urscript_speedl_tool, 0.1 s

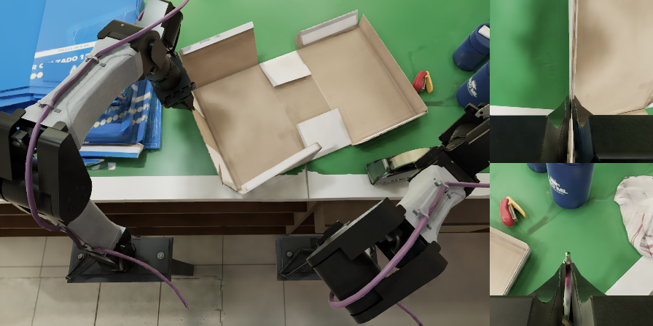R 462 651 300, 61 39 70, 76 0 -65, 5. L -125 687 371, 16 96 22, 89 -24 39, 2. Camera 796, 0 95 32, 100 0 0

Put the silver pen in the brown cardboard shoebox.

speedl(in_tool([-0.069, 0.001, 0.004, 0.00, -0.19, 0.03]), a=5) # right
rq_move(197) # right
speedl(in_tool([0.000, 0.001, -0.004, 0.00, 0.00, 0.00]), a=5) # left
rq_move(255) # left
